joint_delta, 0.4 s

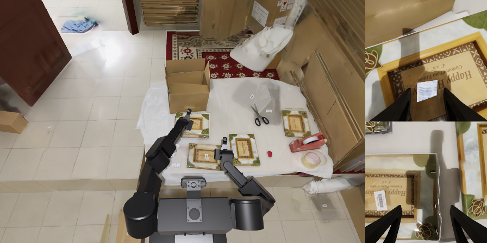R joints -19 29 38 -106 -22 -46 80, 427 -221 87, 46 -5 -89, -10 -100 1, 65. L joints 59 5 -56 25 45 1 -36, 684 -11 68, 58 -27 -77, -43 -90 0, 42. Camera -151 50 1344, 55 -1 -83, -2 -100 0

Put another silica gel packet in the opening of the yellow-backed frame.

R491510519499480481488501 L496467504619501546425501
